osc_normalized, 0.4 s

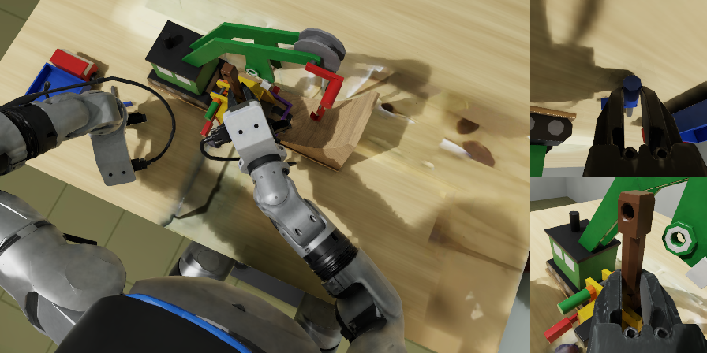R 317 139 138, 71 69 -14, 70 -70 12, 15. L 225 340 18, 21 29 -93, -65 75 9, 14. Camera 107 -5 712, 19 9 -98, 43 -90 0

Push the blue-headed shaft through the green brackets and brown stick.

[0.000, 0.000, 0.000, 0.000, 0.000, 0.000, 1.00, 0.003, -0.059, 0.251, -0.150, -0.066, -0.064, 1.00]
